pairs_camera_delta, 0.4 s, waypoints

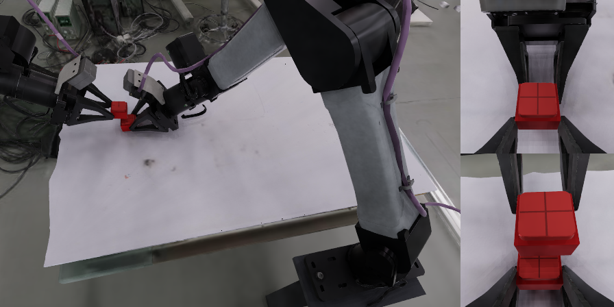R -212 -73 566, -89 39 22, -20 -79 57, 30. L -258 -92 528, 76 21 61, 22 80 -55, 30. Camera 460, 11 -56 -82

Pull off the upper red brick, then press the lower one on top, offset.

R: position x=+0 y=+2 z=+2 rotation rx=-0.5 ry=+0.4 rz=+0.1 grip=-12 | L: position x=+0 y=+6 z=+1 rotation rx=-0.1 ry=+0.1 rz=+0.1 grip=-12
